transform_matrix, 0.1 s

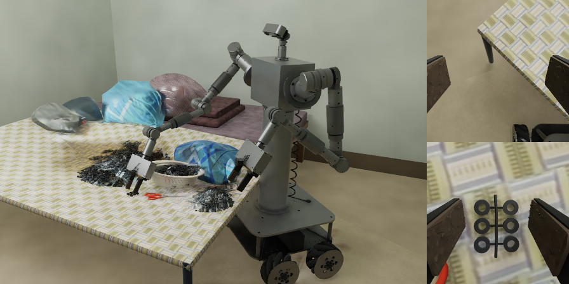R 699 -105 40, 48 22 -85, 47 -88 4, 52. L 372 439 270, 57 0 -82, 2 -100 1, 78. Camera 890 1615 902, -32 -88 -34, -94 34 0
right matrix: 0.738 0.469 0.485 0.699 0.416 -0.882 0.222 -0.105 0.532 0.038 -0.846 0.040; gripper: 0.052
left matrix: 0.824 0.015 0.566 0.372 0.019 -1.000 -0.001 0.439 0.566 0.011 -0.824 0.270; gripper: 0.078

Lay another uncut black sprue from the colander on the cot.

right matrix: 0.738 0.470 0.485 0.699 0.416 -0.882 0.222 -0.105 0.532 0.038 -0.846 0.041; gripper: 0.057
left matrix: 0.824 0.015 0.566 0.372 0.019 -1.000 -0.001 0.439 0.566 0.012 -0.824 0.270
